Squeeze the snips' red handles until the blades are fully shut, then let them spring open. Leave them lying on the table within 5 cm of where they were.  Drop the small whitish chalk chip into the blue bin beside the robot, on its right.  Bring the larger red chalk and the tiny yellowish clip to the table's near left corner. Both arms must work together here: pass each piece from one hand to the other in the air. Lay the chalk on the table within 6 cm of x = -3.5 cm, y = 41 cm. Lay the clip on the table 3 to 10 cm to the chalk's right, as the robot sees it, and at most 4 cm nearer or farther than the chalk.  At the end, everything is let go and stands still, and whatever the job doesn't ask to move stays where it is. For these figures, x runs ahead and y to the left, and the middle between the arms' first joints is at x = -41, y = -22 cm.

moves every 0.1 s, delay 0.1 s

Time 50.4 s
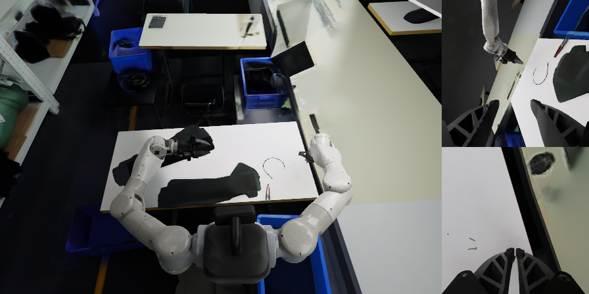C556 R625809427505598520597500477005e610716345 L483749416594531511475588460040e403729331

R496500503501499501500e499500501
R485501510503498503500e498502502
R470502520506496506500e495505505
R453503529509494510500e492508507
R438501535512492513500e490510508
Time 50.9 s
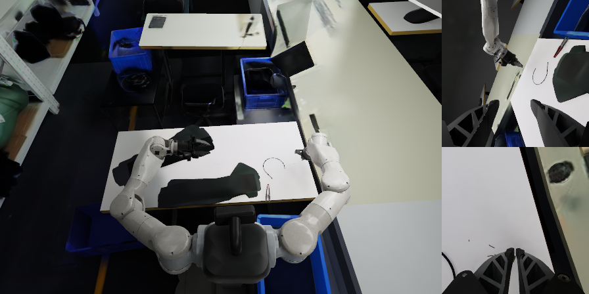C556 R616809433497596527598508481005e608717346 L483749416594531511475588460040e403729331

R425498537514490517500e488512509
R411494537516487520500e486514510
R402489534517486522500e483517510
R395482528518484524500e482519510
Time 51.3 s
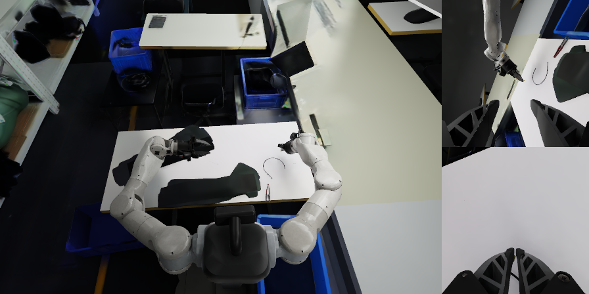C556 R578805451463581546592539506005e602723350 L483749416594531511475588460040e403729331

R391474519518483526500e480521509
R392466508518482527500e479522508
R395459498519482529500e479523506
R403454487519482529500e478525504
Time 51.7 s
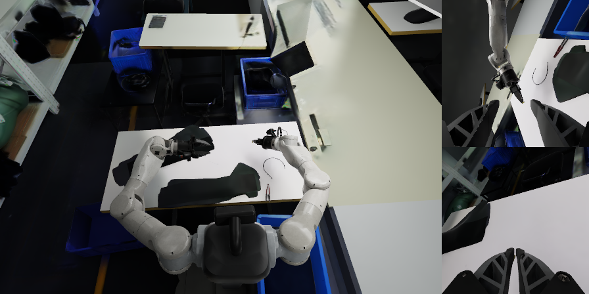C556 R533790456425544549565564542005e593731353 L483749416594531511475588460040e403729331

R414453476519482528500e478525502
R426451468519482528500e478525500
R438453461518483527500e477524499
R452456458517485525500e479523497
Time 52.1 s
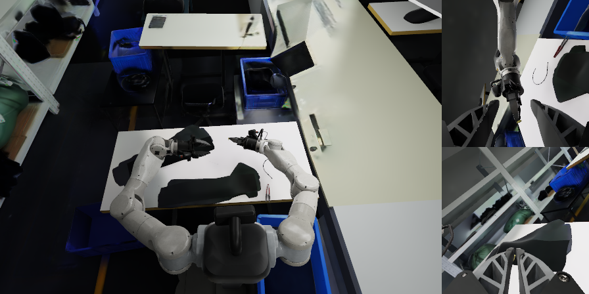C556 R504772445406503534528566570005e586739354 L483749416594531511475588460040e403729331

R464462456517486523500e480521496
R473467457516488521500e481519496
R482476461514491518500e484517495
R488481465512492515500e486515494
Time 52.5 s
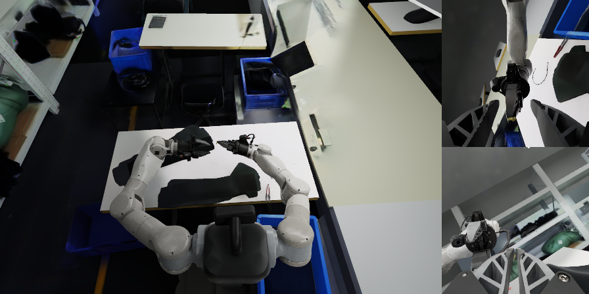C556 R489754426407464509490547588005e577748353 L483749416594531511475588460040e403729331

R492487471509494512500e488512495
R496491480507496509500e492509496
R498496488504498505500e496505498
R499499496e499502499
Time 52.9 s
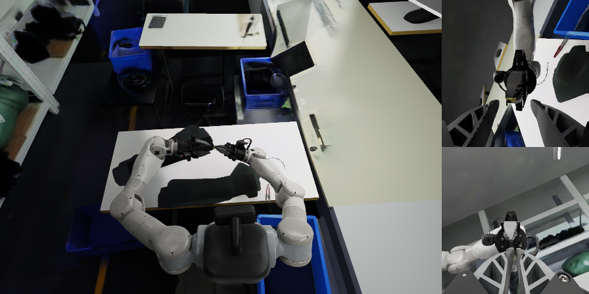C556 R486750416412452498478535591005e573752351 L483749416594531511475588460040e403729331

hold
hold
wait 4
L502499500500500500495
L505499500500500500495
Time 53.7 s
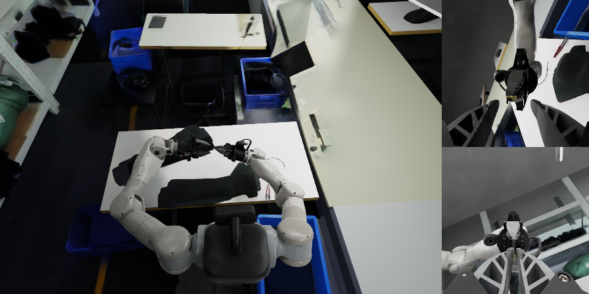C556 R487750416413451498478535591005e573752351 L483749416594531511475588460039e403729331

L506498500500500499494
L507498499500501499494
L506499499500500500494
L505499499
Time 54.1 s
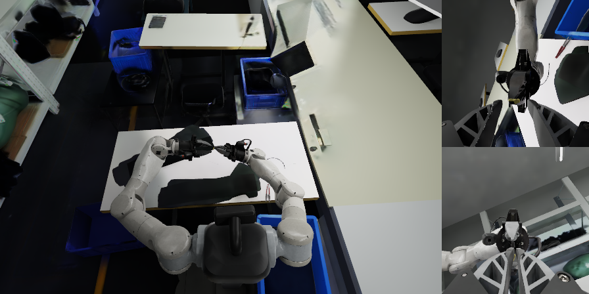C556 R487750416413451498478535591005e573752351 L485749416595531511476589460031e403730332

L504499500e503507501
L503501500e504508502
L504502500
L504502500
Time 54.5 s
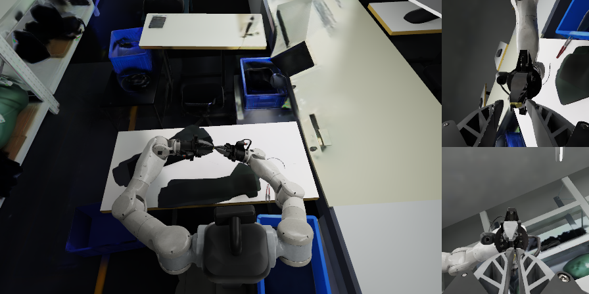C556 R487750416413451498478535591005e573752351 L486749416594531512476589460029e404731332

L505501500
L505501500
L505501500
L505500500
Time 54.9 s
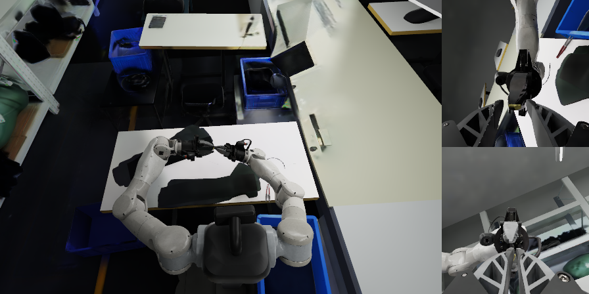C556 R487750416413451498478535591005e573752351 L488749416594531512476589460029e404732332

L504501500
L504501500e505508502
L503500500500501500495e504507502
L502500500500501500495
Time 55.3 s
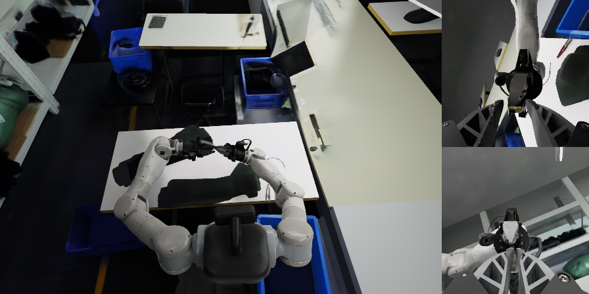C556 R487750416413451498478535591005e573752351 L489750416594531511476588460027e405733332

L500500501500500500494
L500500500500500500494
L500500500500500500494
L500500500500500500494
